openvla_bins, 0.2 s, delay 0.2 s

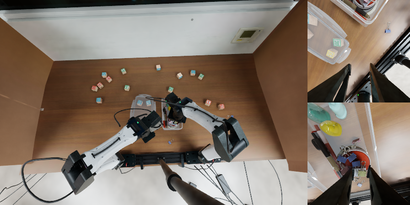R 140 105 872, 0 37 93, 95 30 -12, 28. L -33 173 781, 11 29 95, 59 75 -30, 38. Camera 918, 0 -36 -93

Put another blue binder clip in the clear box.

128 125 121 133 124 129 71 128 128 128 128 128 128 102
